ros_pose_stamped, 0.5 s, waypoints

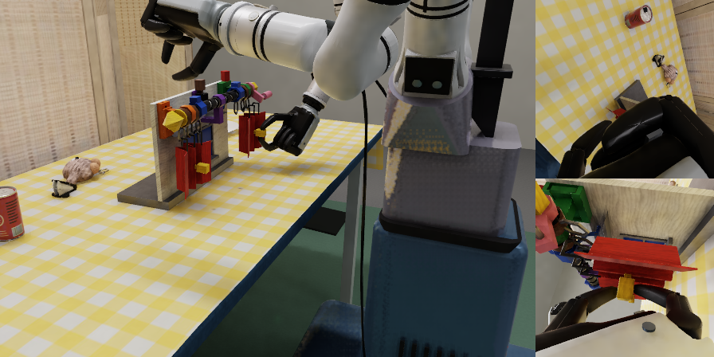R 380 -98 102, 68 72 12, 16 1 -99, 15, tips -7 81 131, -5 120 138, -14 89 85, -32 88 81, -51 93 79. L 346 302 301, 57 -16 -81, 71 -41 58, 26, tips 13 71 133, 16 120 140, 20 86 84, 37 87 77, 55 94 72. Camera -49 878 391, 36 -86 -35, -92 -39 0
right_pose: {position: {x: 0.3803, y: -0.0985, z: 0.1024}, orientation: {x: -0.630, y: 0.211, z: -0.316, w: 0.677}}
right_gripper: {position: 0.0148}
right_thumb: {thumb_x: -0.0074, thumb_y: 0.0806, thumb_z: 0.1313}
right_index: {index_x: -0.0052, index_y: 0.1201, index_z: 0.1378}
right_middle: {middle_x: -0.0139, middle_y: 0.0886, middle_z: 0.0855}
right_ring: {ring_x: -0.0319, ring_y: 0.0880, ring_z: 0.0811}
right_little: {little_x: -0.0511, little_y: 0.0935, little_z: 0.0788}
left_pose: {position: {x: 0.3456, y: 0.3024, z: 0.3009}, orientation: {x: 0.813, y: 0.494, z: 0.210, w: 0.227}}
left_gripper: {position: 0.0258}
left_thumb: {thumb_x: 0.0135, thumb_y: 0.0712, thumb_z: 0.1333}
left_index: {index_x: 0.0155, index_y: 0.1204, index_z: 0.1397}
left_middle: {middle_x: 0.0202, middle_y: 0.0861, middle_z: 0.0838}
left_ring: {ring_x: 0.0374, ring_y: 0.0874, ring_z: 0.0773}
left_little: {little_x: 0.0555, little_y: 0.0941, little_z: 0.0725}

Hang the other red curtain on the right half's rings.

right_pose: {position: {x: 0.3833, y: -0.0988, z: 0.1031}, orientation: {x: -0.631, y: 0.210, z: -0.314, w: 0.678}}
right_gripper: {position: 0.0000}
right_thumb: {thumb_x: -0.0074, thumb_y: 0.0804, thumb_z: 0.1313}
right_middle: {middle_x: -0.0139, middle_y: 0.0886, middle_z: 0.0854}
right_little: {little_x: -0.0511, little_y: 0.0935, little_z: 0.0787}
left_pose: {position: {x: 0.3456, y: 0.3023, z: 0.3007}, orientation: {x: 0.813, y: 0.494, z: 0.210, w: 0.227}}
left_gripper: {position: 0.0311}
left_thumb: {thumb_x: 0.0134, thumb_y: 0.0719, thumb_z: 0.1331}
left_index: {index_x: 0.0155, index_y: 0.1198, index_z: 0.1395}
